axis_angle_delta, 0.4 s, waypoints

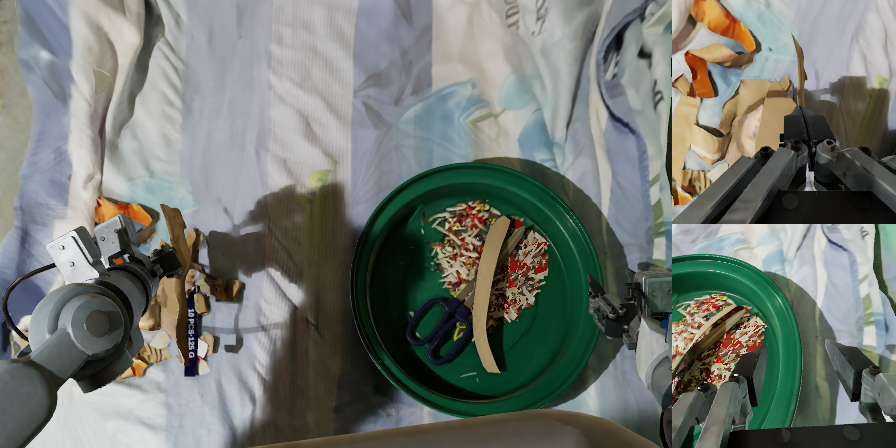R 311 -383 110, 71 0 -70, 0 -100 0, 52. L 415 195 118, 48 -18 -86, 26 -90 34, 1. Camera 103 12 1201, 29 -4 -96, -12 -99 0

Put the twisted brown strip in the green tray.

right position: 0.0 0.0 0.0; rotation: -0.49 0.78 -0.39 0.1; gripper: 5.2
left position: -0.8 -14.5 0.4; rotation: -0.02 -0.01 -1.00 16.0; gripper: 0.0
